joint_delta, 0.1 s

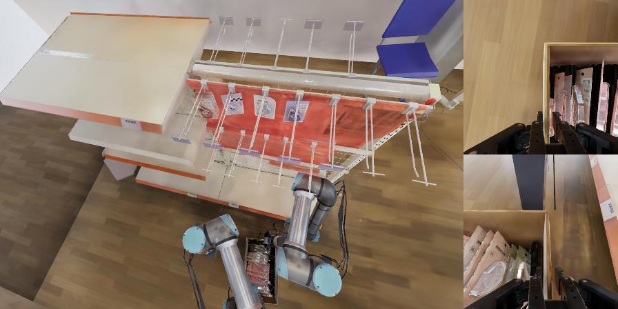R joints 85 10 114 -26 57 -105, 90 -28 116, -7 55 -83, 99 14 1, 24. L joints -54 -6 103 -185 -92 -63, -297 -76 108, 2 4 -100, 99 16 2, 18. Camera 71 1 1763, 36 21 -91, 25 -96 -12

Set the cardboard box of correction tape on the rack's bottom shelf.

R502499500501500502477 L500499500501500500482
